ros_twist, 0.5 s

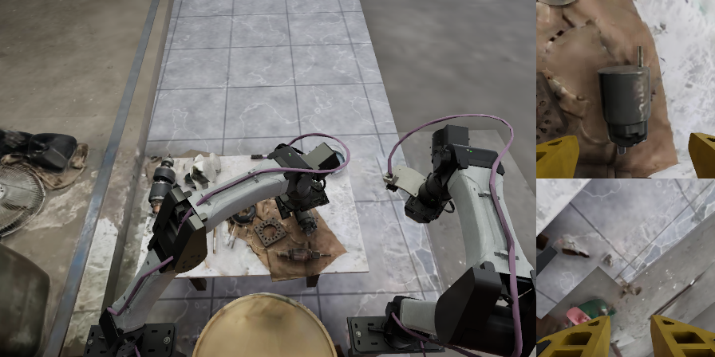R 243 -375 178, 20 -8 -98, 75 -63 20, 25. L 300 -115 101, 20 -17 -97, 24 -95 21, 69. Camera -122 -24 846, 57 0 -82, -3 -100 -2

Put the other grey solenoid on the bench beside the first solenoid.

right_twist: {linear: {x: 0.000, y: 0.000, z: 0.000}, angular: {x: 0.01, y: 0.01, z: 0.00}}
right_gripper: {position: 0.025}
left_twist: {linear: {x: -0.001, y: 0.000, z: -0.001}, angular: {x: 0.00, y: 0.01, z: -0.02}}
left_gripper: {position: 0.069}
